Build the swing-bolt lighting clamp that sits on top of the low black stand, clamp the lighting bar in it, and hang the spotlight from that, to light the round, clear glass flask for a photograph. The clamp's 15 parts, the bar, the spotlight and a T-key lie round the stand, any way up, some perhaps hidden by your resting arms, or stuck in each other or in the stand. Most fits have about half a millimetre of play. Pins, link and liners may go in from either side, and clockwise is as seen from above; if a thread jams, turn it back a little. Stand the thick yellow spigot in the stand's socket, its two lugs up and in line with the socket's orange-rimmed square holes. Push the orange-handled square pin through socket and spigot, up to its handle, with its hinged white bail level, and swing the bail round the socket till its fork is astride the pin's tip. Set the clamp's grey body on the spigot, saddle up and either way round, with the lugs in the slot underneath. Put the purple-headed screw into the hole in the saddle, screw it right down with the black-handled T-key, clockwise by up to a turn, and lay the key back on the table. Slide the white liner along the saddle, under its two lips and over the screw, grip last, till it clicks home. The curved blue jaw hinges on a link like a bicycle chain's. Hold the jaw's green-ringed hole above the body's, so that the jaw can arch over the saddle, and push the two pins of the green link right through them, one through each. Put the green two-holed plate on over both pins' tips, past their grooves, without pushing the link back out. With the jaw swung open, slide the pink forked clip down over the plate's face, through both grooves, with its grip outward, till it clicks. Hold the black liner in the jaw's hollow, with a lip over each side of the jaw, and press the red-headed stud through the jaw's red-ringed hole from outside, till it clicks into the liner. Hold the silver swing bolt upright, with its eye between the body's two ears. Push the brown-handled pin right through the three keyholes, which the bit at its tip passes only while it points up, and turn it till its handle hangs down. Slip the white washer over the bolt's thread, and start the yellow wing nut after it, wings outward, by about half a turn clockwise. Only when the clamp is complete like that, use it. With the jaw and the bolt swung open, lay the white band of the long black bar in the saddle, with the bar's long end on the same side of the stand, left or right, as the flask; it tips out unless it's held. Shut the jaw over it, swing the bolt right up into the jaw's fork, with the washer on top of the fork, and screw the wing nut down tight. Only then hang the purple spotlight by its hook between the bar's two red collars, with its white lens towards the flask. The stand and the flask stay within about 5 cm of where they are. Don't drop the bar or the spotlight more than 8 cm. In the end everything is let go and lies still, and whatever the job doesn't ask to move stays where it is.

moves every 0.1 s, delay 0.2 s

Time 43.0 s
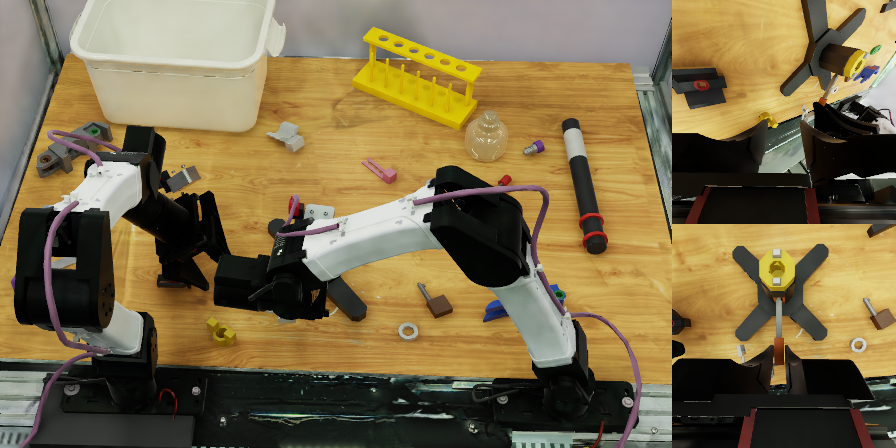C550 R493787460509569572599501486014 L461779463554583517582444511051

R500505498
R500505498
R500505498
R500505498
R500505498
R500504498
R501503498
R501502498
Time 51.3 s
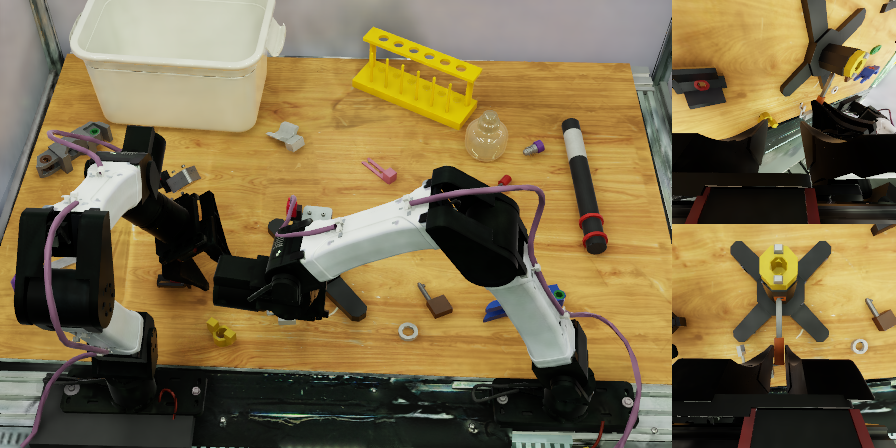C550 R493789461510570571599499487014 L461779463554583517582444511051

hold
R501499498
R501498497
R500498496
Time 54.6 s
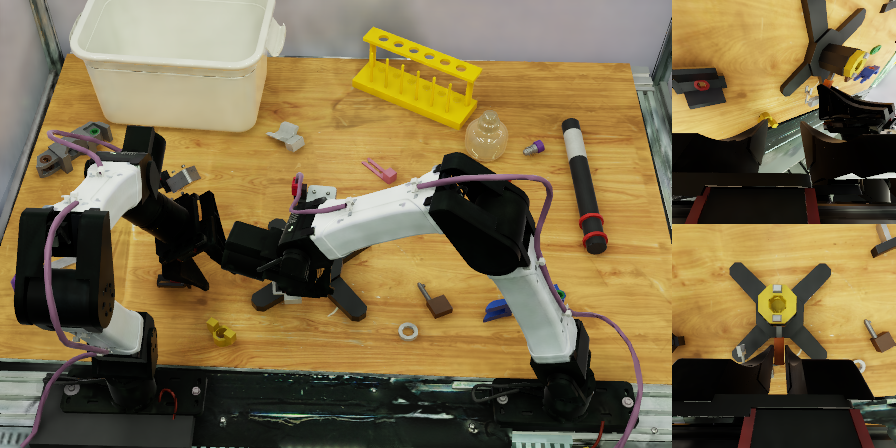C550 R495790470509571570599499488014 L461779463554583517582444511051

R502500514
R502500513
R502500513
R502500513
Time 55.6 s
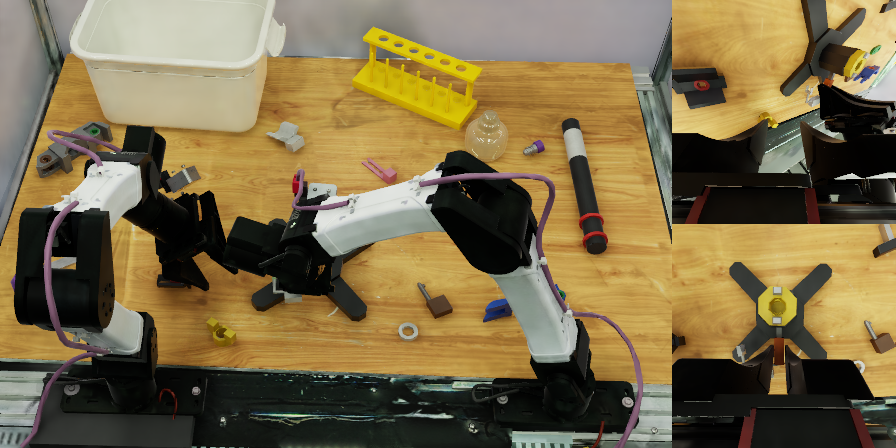C550 R495790470509572569599499489014 L461779463554583517582444511051

R498500498503500500490
R498500497503500500490
R498500497503500500490
R498501497503500500490
R498500497503500500490
R498501497503500500490
R499500500503501500490
R500500503503501500490
R501500506503501500490
R500500508
R501500510
R501500510
R501500510
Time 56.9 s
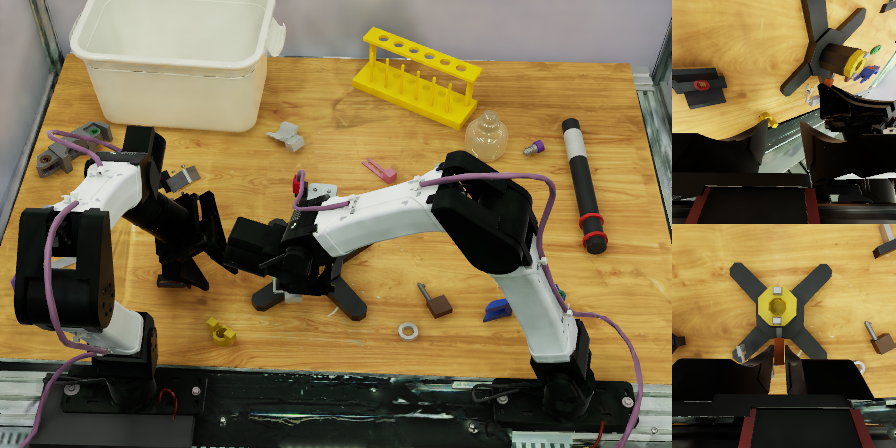C550 R495790471509572569599499489014 L461779463554583517582444511051

R500500509
R500500509
R501500509
R501500509
R500500509
R500500509
R499500504
R498500500
R497500497
R498500497
R498500497
R498500497
R498500498
R499500501
R500500503
R501500507
R501500508
R501500511
R501500510
R500500510
R501500510
R501500510
R500500510
R501500510
R500500510
R500500509
R500500509
R500500508
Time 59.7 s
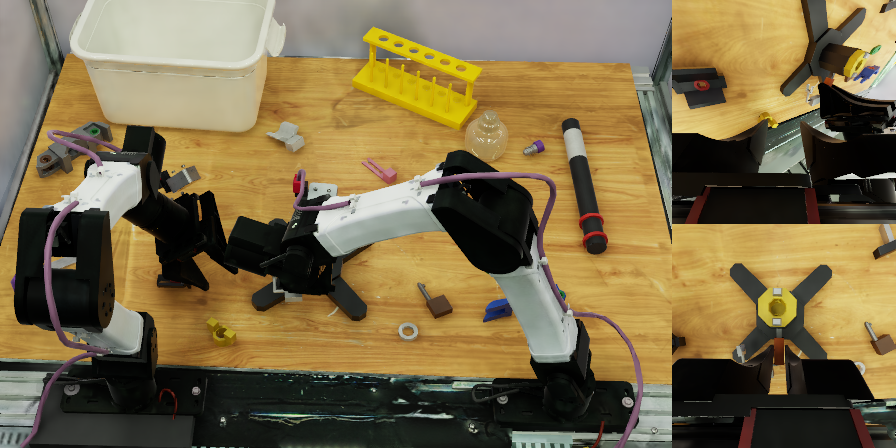C550 R495790471508572569599499489014 L461779463554583517582444511051

R500500508
R500500506
R500500503
hold
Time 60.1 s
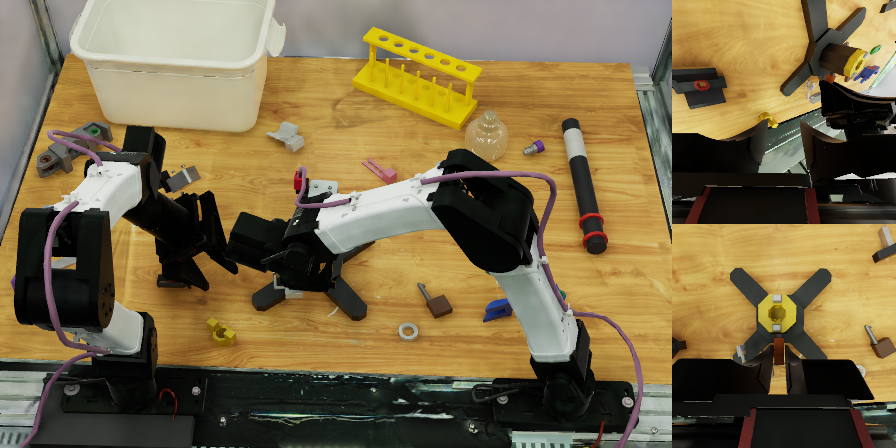C550 R495790474509571570599500488014 L461779463554583517582444511051

R498501491499499499490
R497502486497498500490
R497502483496498500490
R497503482495498500490
R497503481495498500490
R498503482495498500490
R498503483495498500490
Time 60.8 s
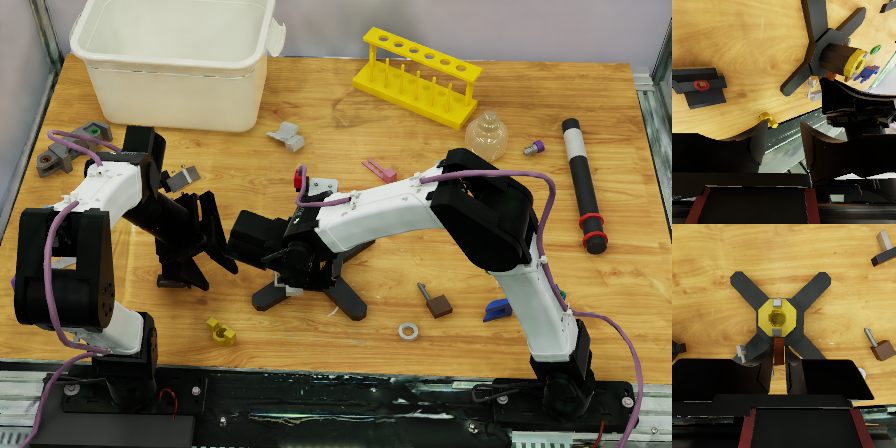C550 R495790474509570570599499488014 L461779463554583517582444511051

R498503483495498500490
R498503483495498500490
R498503483495498500490
R498503484495498500490
R499502490496499500490
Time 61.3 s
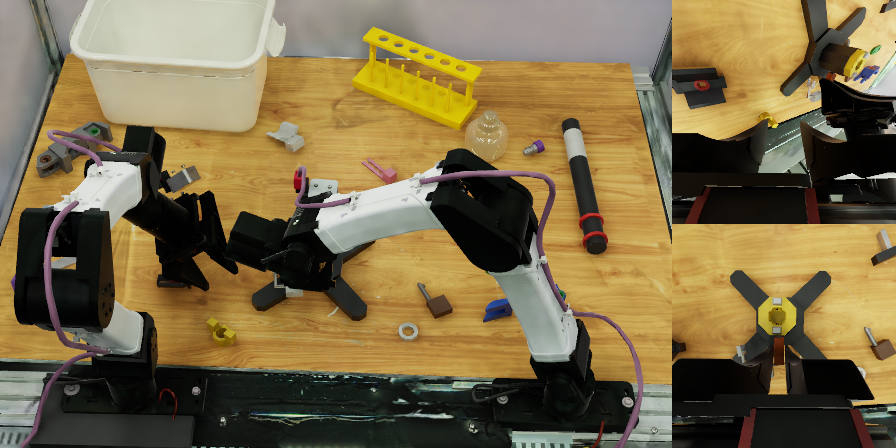C550 R495790472509570570599499488014 L461779463554583517582444511051

R500501495497499500490
R500500500498500501490
R500499503499501501490
R501499503
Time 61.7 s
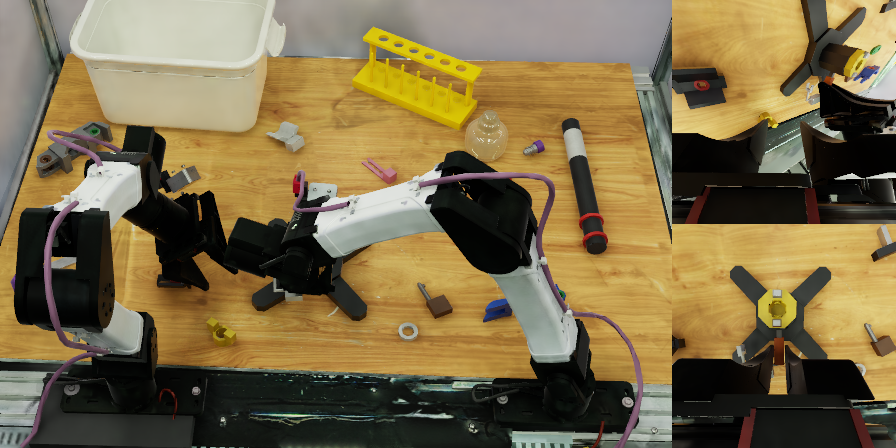C550 R495790471509571570599499489014 L461779463554583517582444511051

R501499503
R501499503
R501499503
R501499503
R501499503
R501499503
R500499502
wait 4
R499499501499500501516
R500499501500500500516
R500500501500500500515
hold
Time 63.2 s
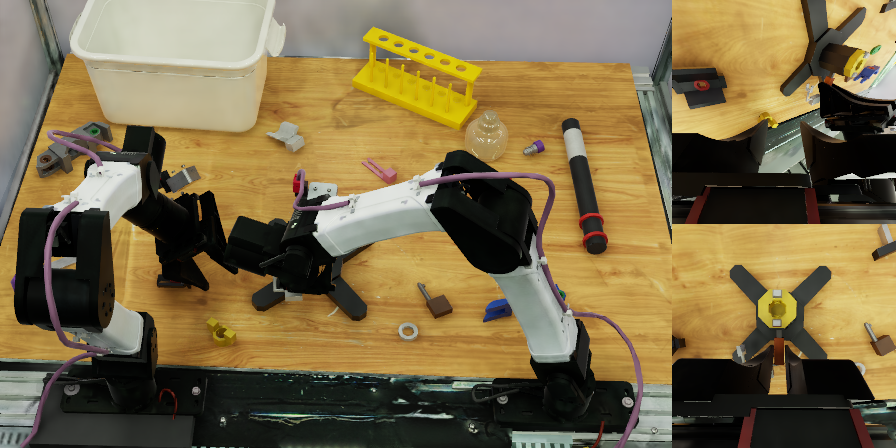C550 R495790471509571569599499488028 L461779463554583517582444511051

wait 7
R498491491
R496484482500499501500
R497485482
R499489485
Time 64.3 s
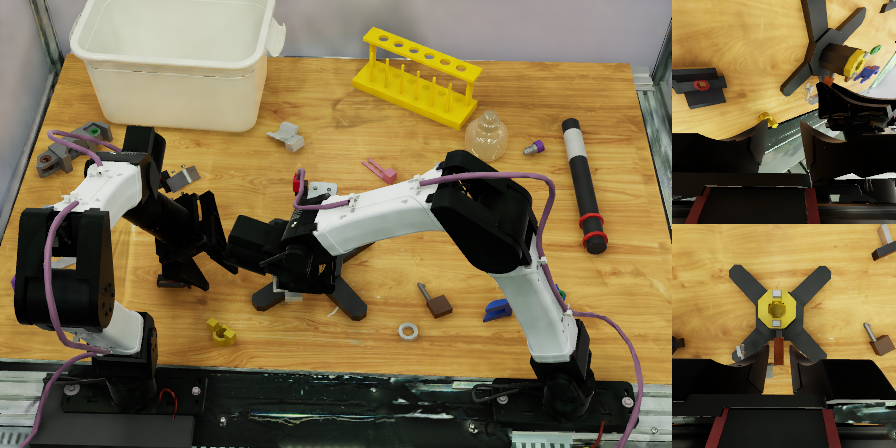C550 R495789471509571569599499488029 L461779463554583517582444511051

R502493491
R502495495
R502495496
R501495496
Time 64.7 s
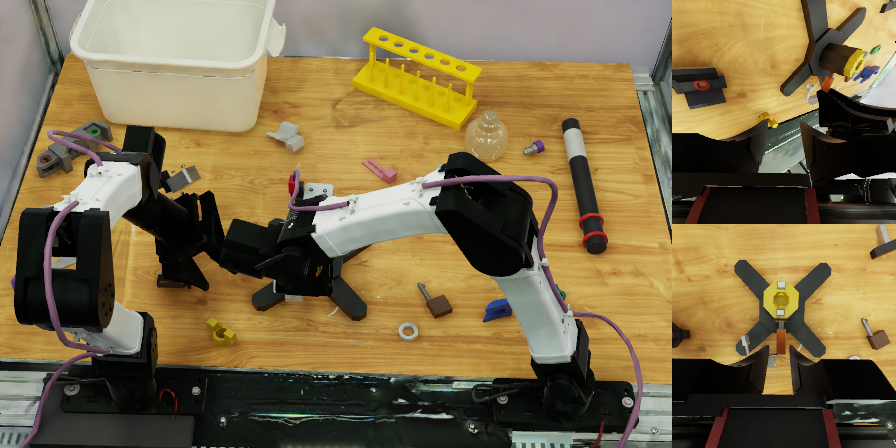C550 R494787468508572569599498490029 L461779463554583517582444511051

R501495497
R500496497
R499498498
hold
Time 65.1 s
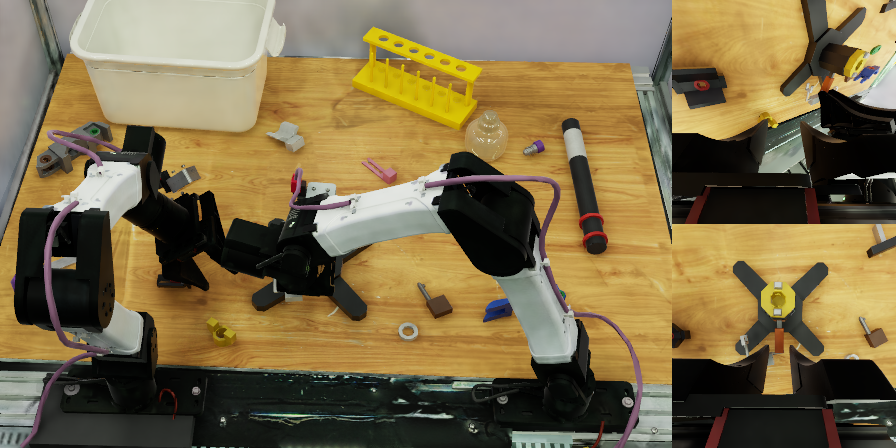C550 R495786468508572569599499489029 L461779463554583517582444511051

hold
hold
hold
R499494496501498499471
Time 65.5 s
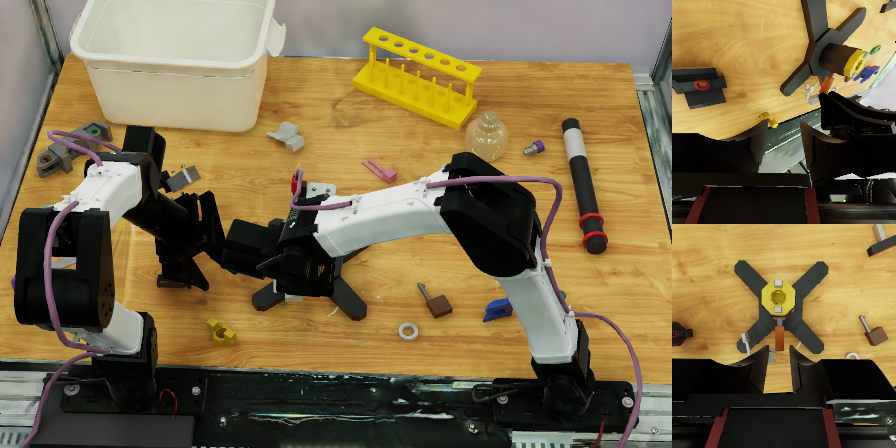C550 R495786467508572569599500489029 L461779463554583517582444511051

R499488490501495499471
R498493487501494499482
R498498486501493499487
R498502486501493499487
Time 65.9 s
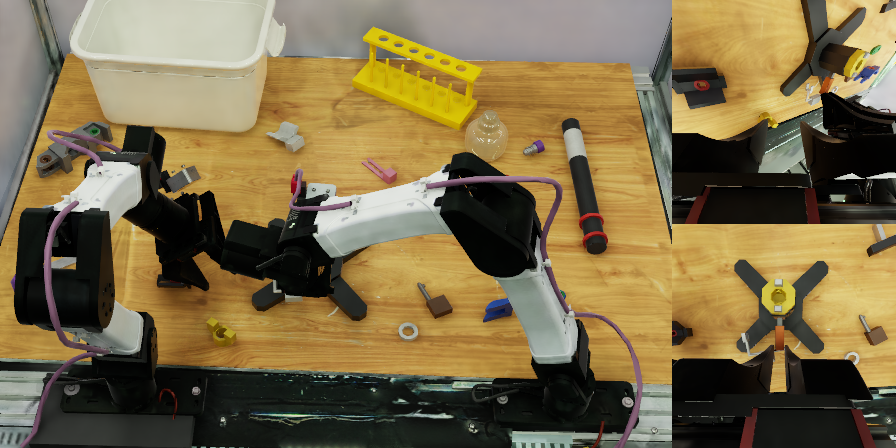C550 R494785466508572569599499490013 L461779463554583517582444511051

R498503487501493499487
R498505486500494499490
R498508488499494499490
R498510494499496500490
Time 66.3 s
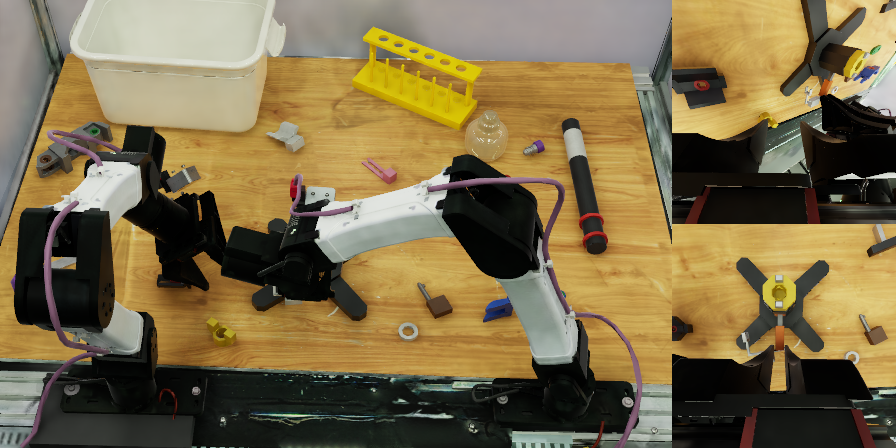C550 R494785464506571571600499493013 L461779463554583517582444511051

R498513493499496500490
R498515493499496500490
R498514493498496499490
R498514493497496499490
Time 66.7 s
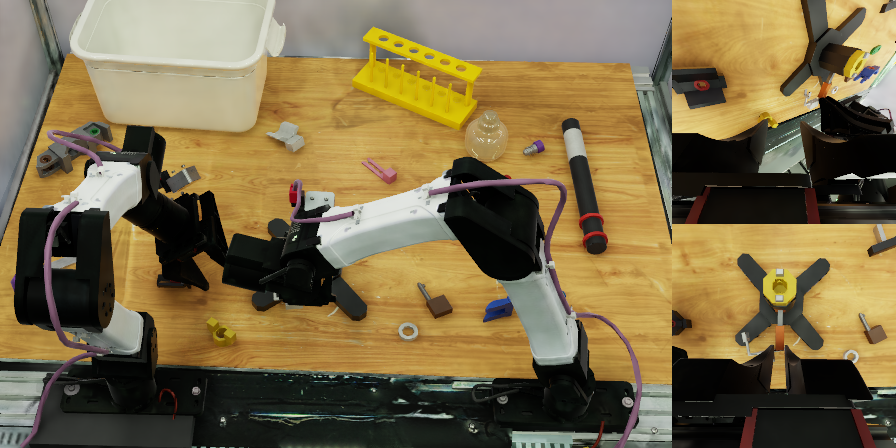C550 R495786464505569572600499493013 L461779463554583517582444511051

R498513494497496499490
R498513494497496499490
R498513494497496499490
R497513493497496499490
R498513494497497499490
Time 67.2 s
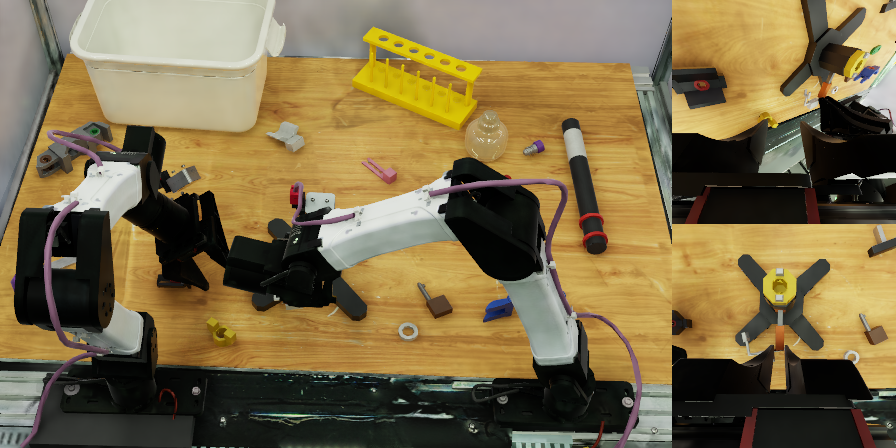C550 R495786464505569572600500494013 L461779463554583517582444511051

R498512494496497499490
R498512494496497499490
R498512494496497499490
R498513499496498499490
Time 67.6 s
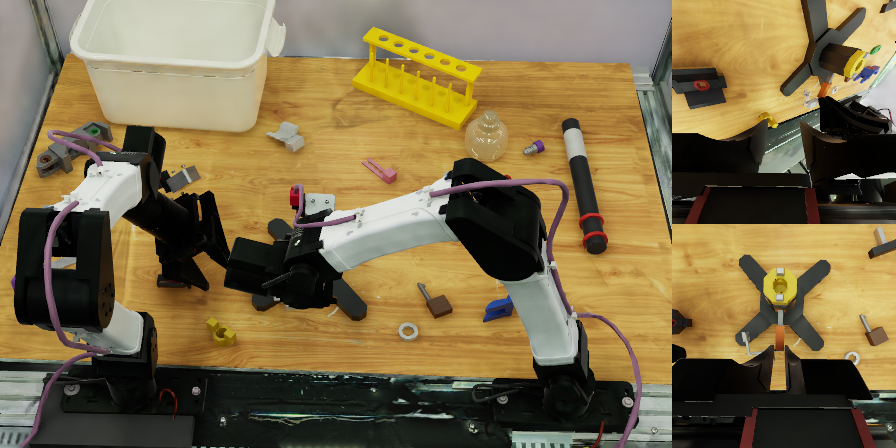C550 R495786464504568573600500494013 L461779463554583517582444511051

R498513502496498499490
R498513503496499499490
R499513505496499499490
R498513507496499499490
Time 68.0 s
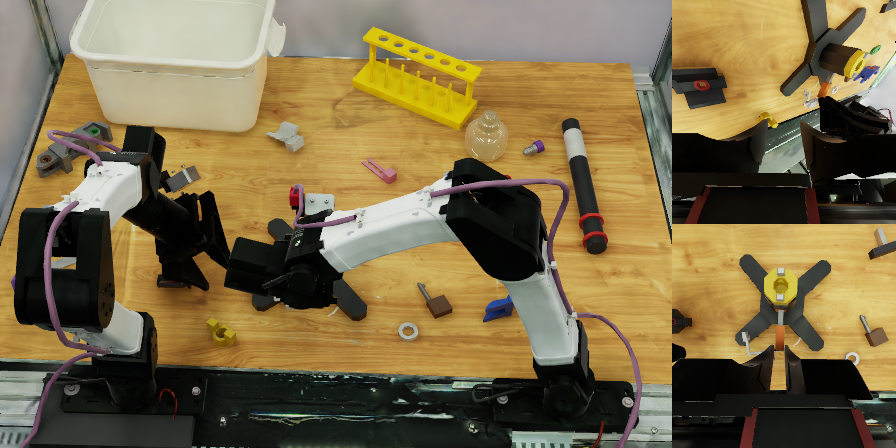C550 R495786464504568573600499495013 L461779463554583517582444511051

R498512507496499499490
R499512510496499500490
R499512513496500500490
R500512514496500500490
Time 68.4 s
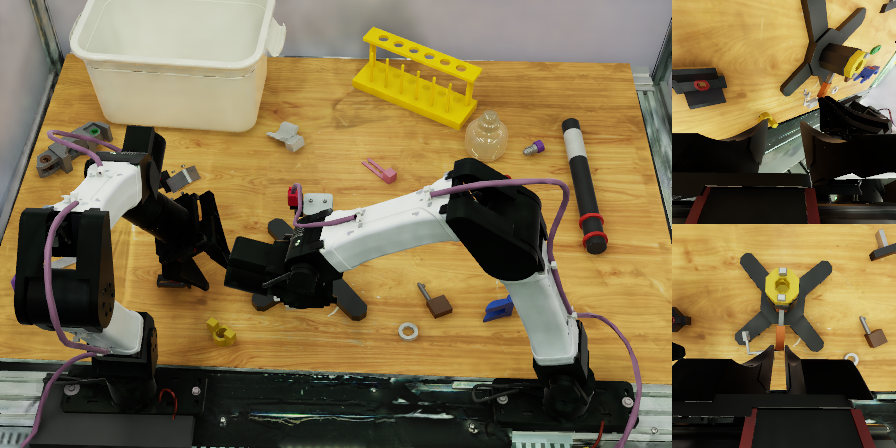C550 R494786464503569573600498497013 L461779463554583517582444511051

R500512513497501501490
R500512513
R500512513499503501490
R500512513499503501490
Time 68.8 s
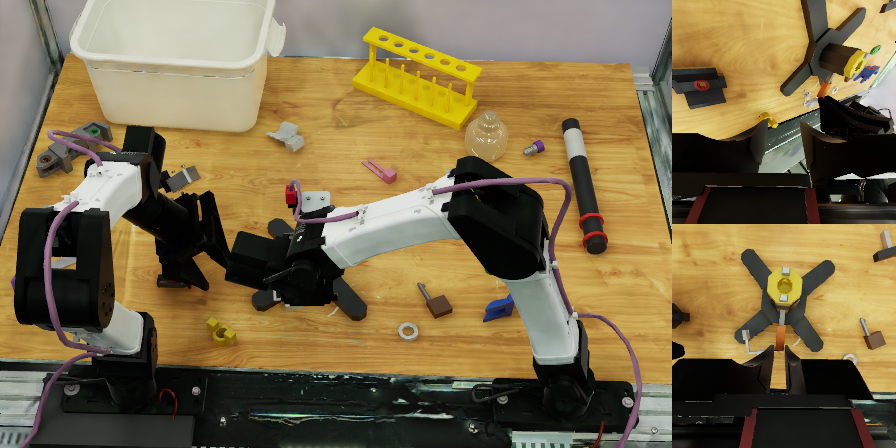C550 R494786464502571571600497500013 L461779463554583517582444511051

R500512513500503502490
R500512513500503502490
R500512513500504502490
R500512513500504501490
R500512513499504501490
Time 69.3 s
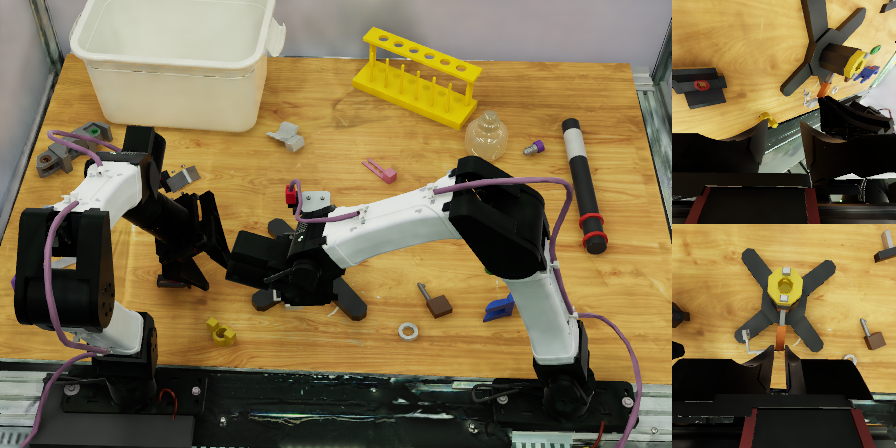C550 R494786464502571571600498500013 L461779463554583517582444511051

R499506508500502501514
R498501502500500500507
R498499498500501500506
R500497494
R500496493
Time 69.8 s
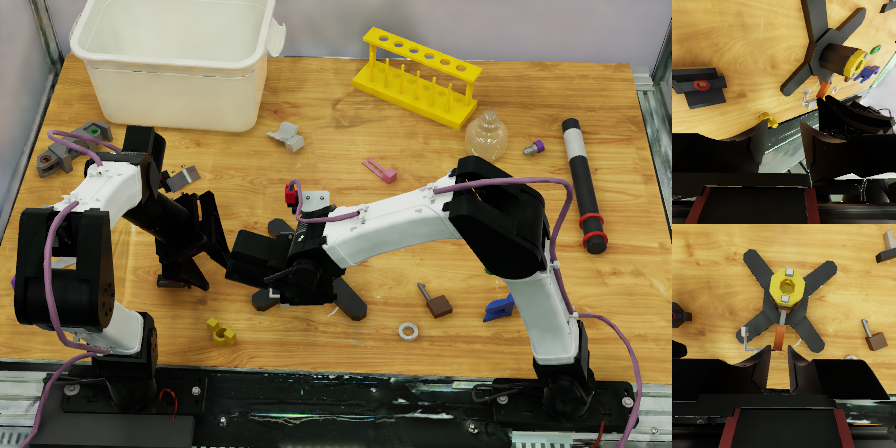C550 R494786464501571571600498500020 L461779463554583517582444511051

R500496492
R500496492500503500500
R501497493500504501500
R501498493500505501500
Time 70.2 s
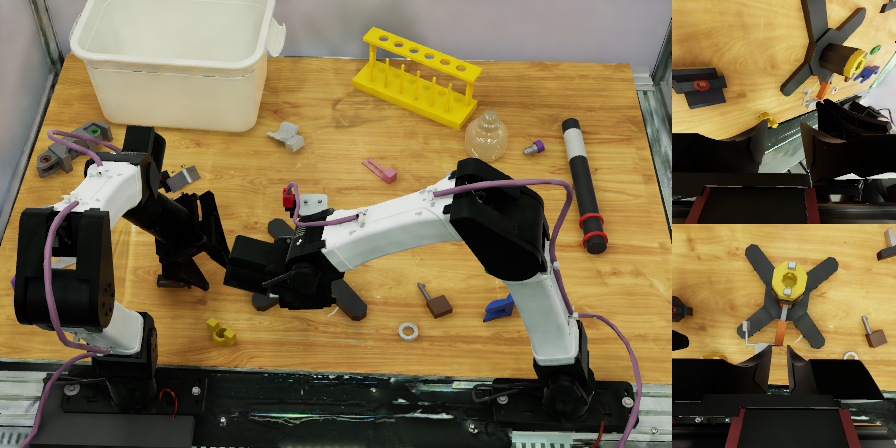C550 R493786461501571570600498502020 L461779463554583517582444511051

R500498493500505501500
R500498495500505501500
R501499498500504500500
R503500501500504499500
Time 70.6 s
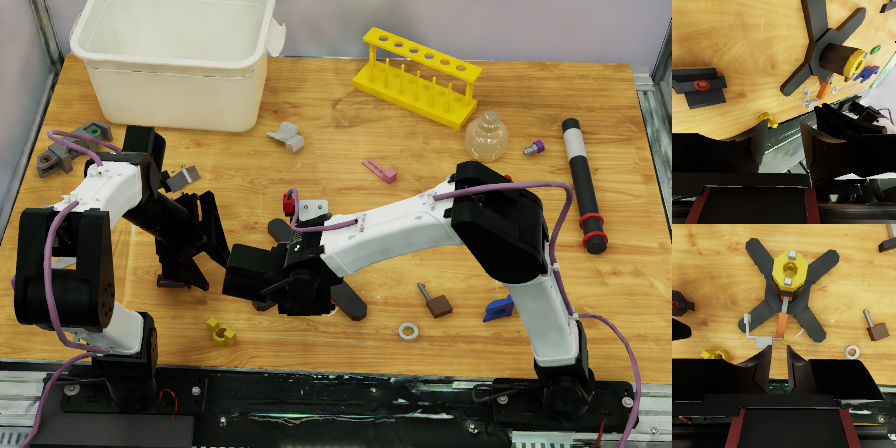C550 R492785458500571570600500500020 L461779463554583517582444511051

R504501503500504498500
R503501503500503498500
R503501503500503498500
R503502503501503498500
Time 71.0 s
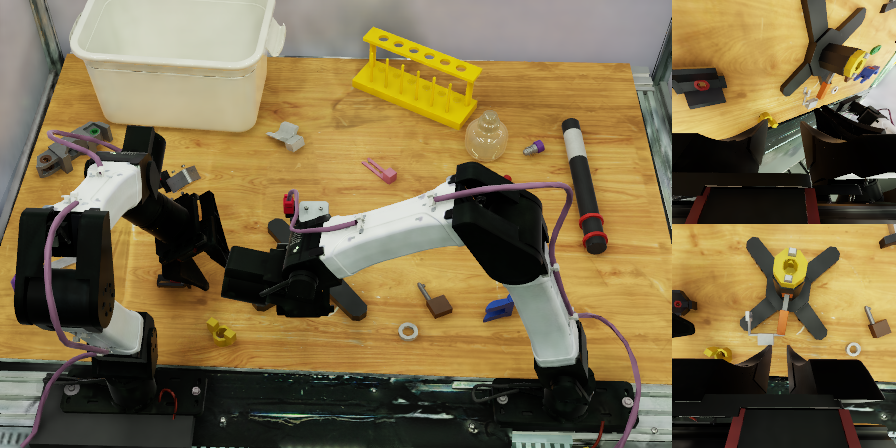C550 R493784458500571570600500499020 L461779463554583517582444511051

R504504502501502498500
R503504502
R502501502
R501500502
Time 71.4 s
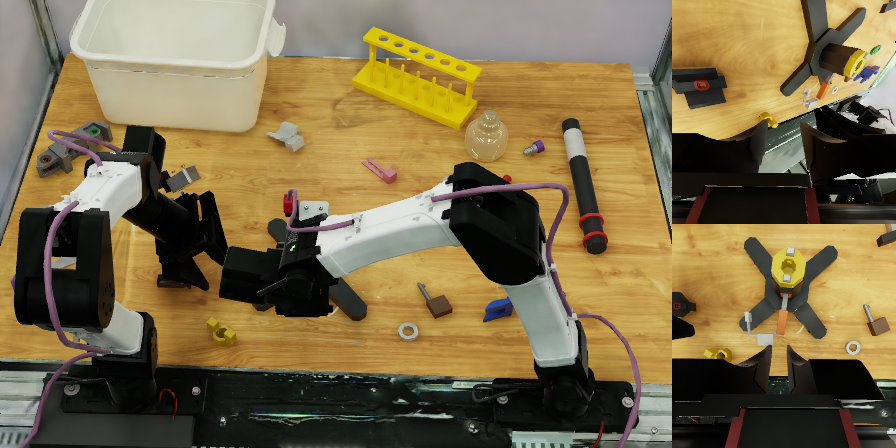C550 R493785458502572570600499497020 L461779463554583517582444511051

hold
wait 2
R501503501501500500480
R501506501500500500480
R500508500500500500489
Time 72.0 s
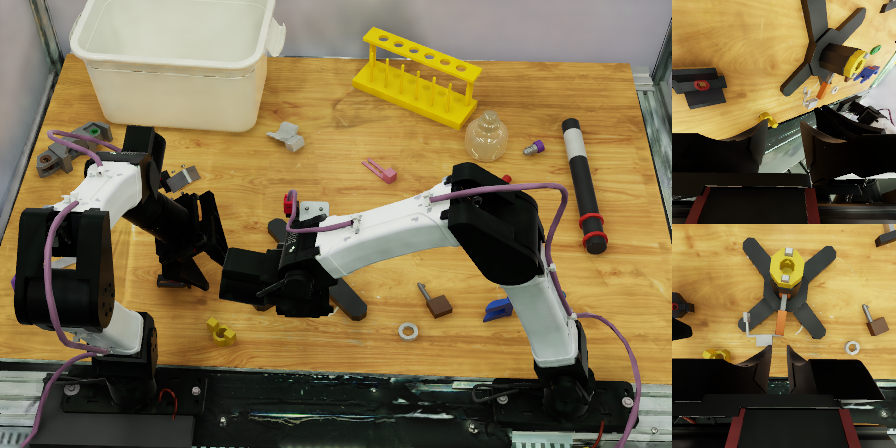C550 R493785458503571570600499497011 L461779463554583517582444511051

R500511500
R500514500
R501513500
R500510500
